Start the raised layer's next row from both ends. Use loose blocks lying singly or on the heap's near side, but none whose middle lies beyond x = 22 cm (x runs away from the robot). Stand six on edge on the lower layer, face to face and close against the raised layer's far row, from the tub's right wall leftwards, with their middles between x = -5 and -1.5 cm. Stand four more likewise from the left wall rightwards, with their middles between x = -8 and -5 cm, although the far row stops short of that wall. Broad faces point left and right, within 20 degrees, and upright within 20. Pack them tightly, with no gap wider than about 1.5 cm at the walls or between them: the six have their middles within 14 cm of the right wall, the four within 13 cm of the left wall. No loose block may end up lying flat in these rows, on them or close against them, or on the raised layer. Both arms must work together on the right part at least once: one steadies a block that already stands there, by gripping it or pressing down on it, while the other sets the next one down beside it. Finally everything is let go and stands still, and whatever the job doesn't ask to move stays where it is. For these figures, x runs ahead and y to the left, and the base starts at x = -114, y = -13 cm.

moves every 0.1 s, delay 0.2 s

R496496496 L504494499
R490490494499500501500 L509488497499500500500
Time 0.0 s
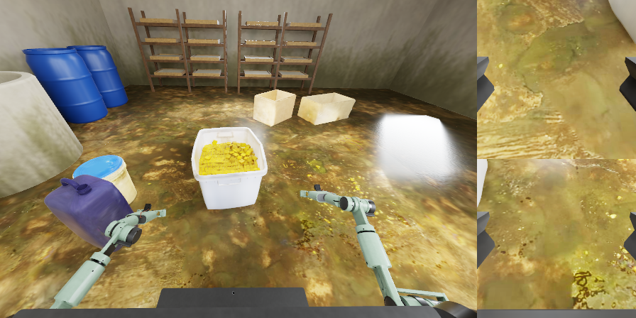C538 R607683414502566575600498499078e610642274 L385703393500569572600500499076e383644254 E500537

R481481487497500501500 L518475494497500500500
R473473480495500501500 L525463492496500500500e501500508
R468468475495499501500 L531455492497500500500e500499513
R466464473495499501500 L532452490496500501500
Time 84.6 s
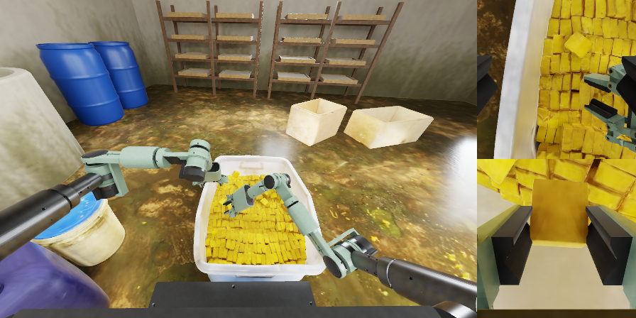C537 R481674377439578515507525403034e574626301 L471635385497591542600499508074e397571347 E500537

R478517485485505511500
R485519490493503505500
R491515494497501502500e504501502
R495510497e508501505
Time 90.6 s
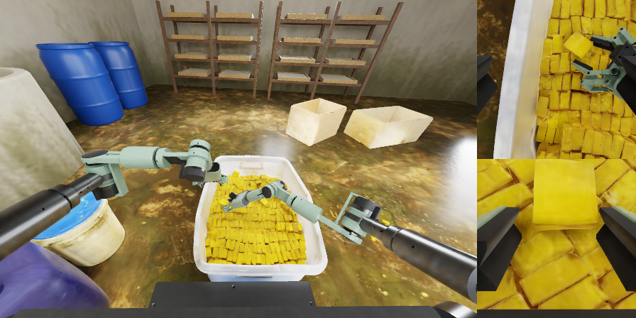C537 R483690400443574536552499585049e592618321 L471635385497591542600499508074e397571347 E500537

R500501500500500500492
R500500500500500500492
R500500500500500500495
R500500500500500500492
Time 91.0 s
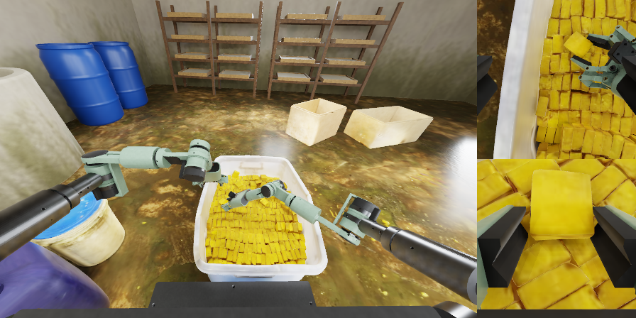C537 R483690400443574536553499585039e591618320 L471635385497591542600499508074e397571347 E500537

R500501500500500500492
R500500500500500500495
R500500500500500500495
R500500500500500500506
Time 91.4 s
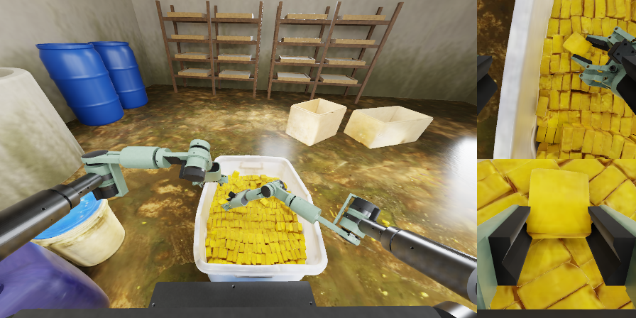C537 R483690400443574536553499585036e591618320 L471635385497591542600499508074e397571347 E500537

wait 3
R501496500
R501491499
R501483497496503502500
R502477495493507505500
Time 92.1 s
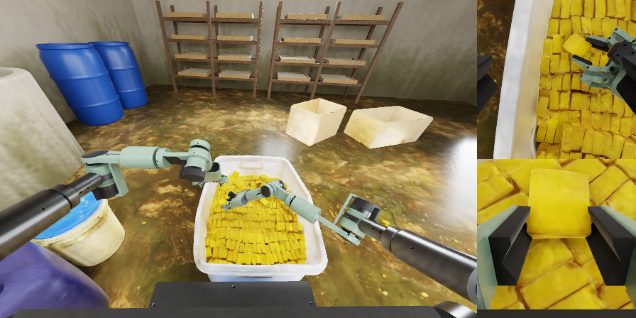C537 R483688399443574536552499585036e591618320 L471635385497591542600499508074e397571347 E500537

R500476491485516510500
R499479488477523513500
R497483486473526514500
R496485484470528516500e489511484
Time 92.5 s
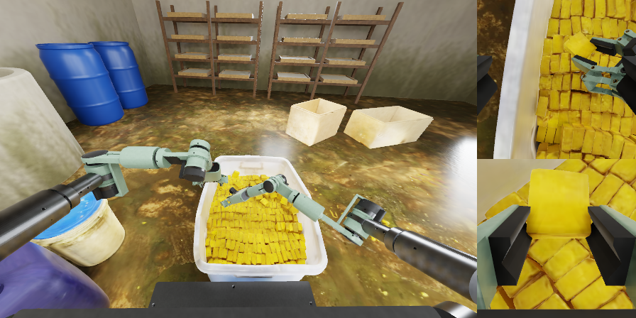C537 R483679396441574532569525568036e592619319 L471635385497591542600499508074e397571347 E500537

R496488483469528515500e487511483
R496491483468529514500
R495492484468529513500
R495493484468528513500
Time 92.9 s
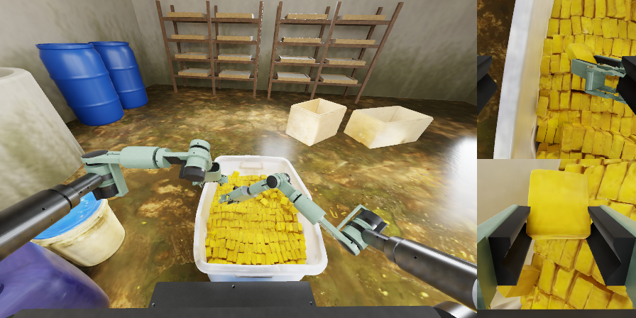C537 R482673389437573525577562512036e589623313 L471635385497591542600499508074e397571347 E500537

R495496484467528512500
R495499483466528511500
R495500483466527510500
R496503483466527509500
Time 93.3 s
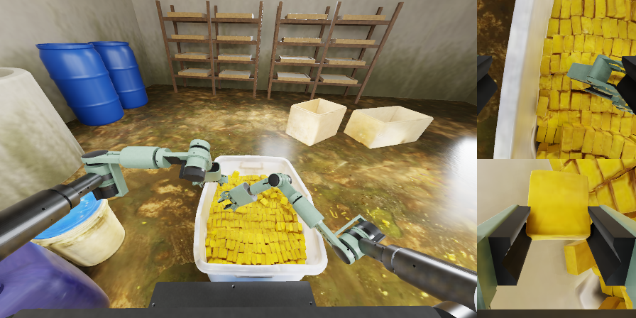C537 R480671383432572517556565448036e583625308 L471635385497591542600499508074e397571347 E500537

R495505484465527508500
R495507483465527508500
R494510484469523506500
R494514485472520505500
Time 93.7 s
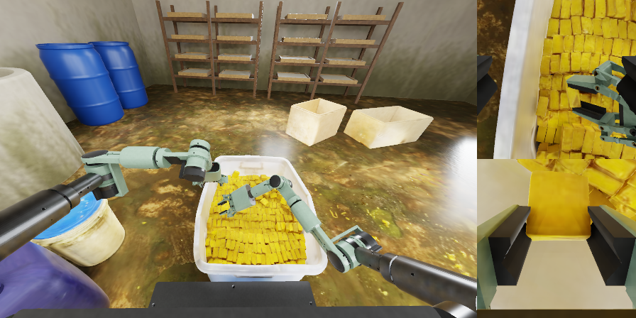C537 R478673376428569509517530406036e578626303 L471635385497591542600499508074e397571347 E500537

R492518488482513503500
R491523490491506501500
R490522492496503501500e501502498
R489519493e503502499
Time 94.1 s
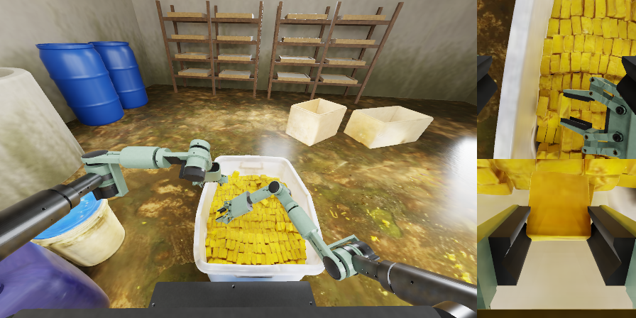C537 R475680370427568503497502400036e574627300 L471635385497591542600499508074e397571347 E500537

R490513494
R491508496
R494504499
R497502500
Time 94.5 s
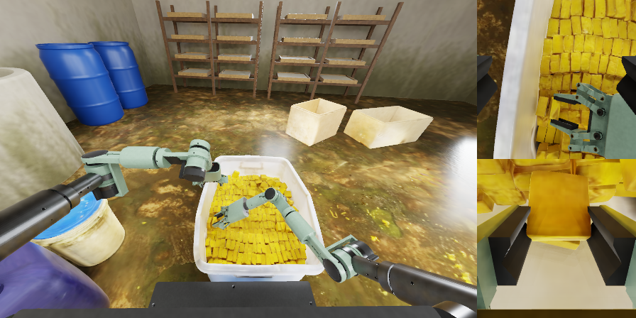C537 R471685369425567504495501400036e574627299 L471635385498591542600499508074e397571347 E500537

R499502499500500499514
R500501499500500499513e508500506
R500501499500500500510e508500506
hold
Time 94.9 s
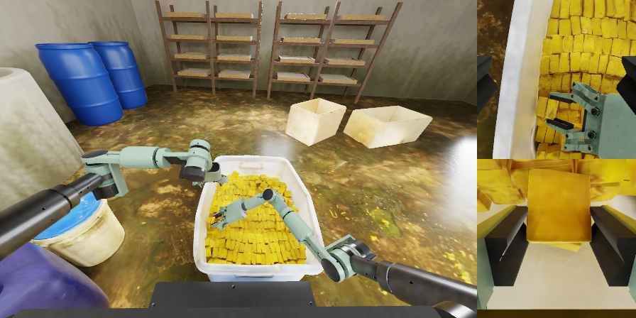C537 R469687367426567503496500400046e573627299 L471635385497591542600499508074e397571347 E500537

hold
hold
hold
hold
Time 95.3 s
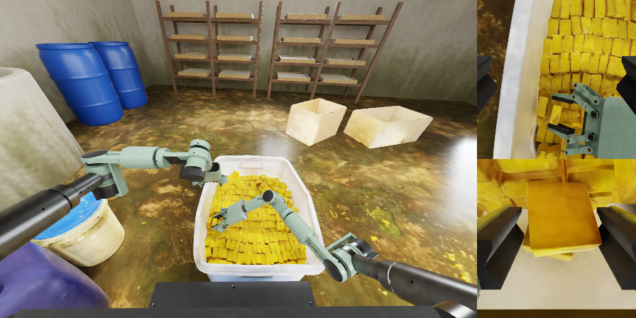C537 R470688367426568503496500400047e575628299 L471635385497591542600499508074e397571347 E500537

hold
hold
hold
R500497501
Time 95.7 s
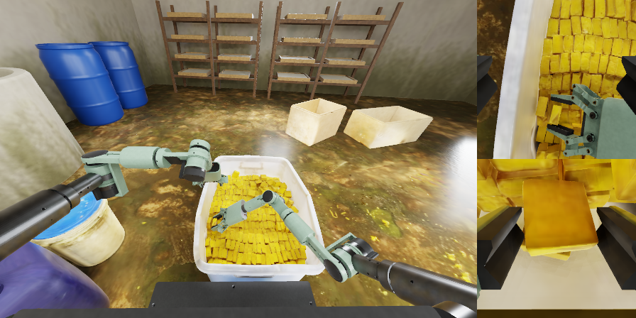C537 R470688367426567503496500400047e575628299 L471635385497591542600499508074e397571347 E500537

R500493501
R501486503501499499500
R502481504502498499500
R512479508510494498506
R521481511517490496506e525503508
